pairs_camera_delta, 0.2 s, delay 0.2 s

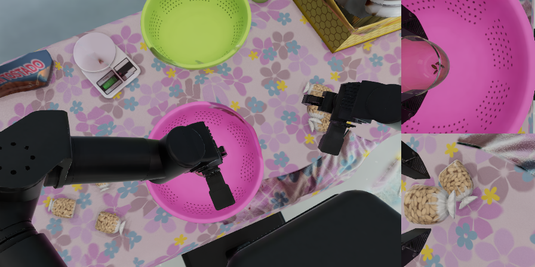R 371 -89 912, 9 -11 99, -96 -28 5, 80. L 9 82 856, 1 18 98, -93 38 -6, 78. Camera 951, 0 -18 -98

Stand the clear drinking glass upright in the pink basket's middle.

R: position x=-1 y=+0 z=+5 rotation rx=+0.2 ry=-0.1 rz=+0.1 grip=-1 | L: position x=-2 y=+5 z=+28 rotation rx=-0.1 ry=-0.2 rz=+0.0 grip=-11
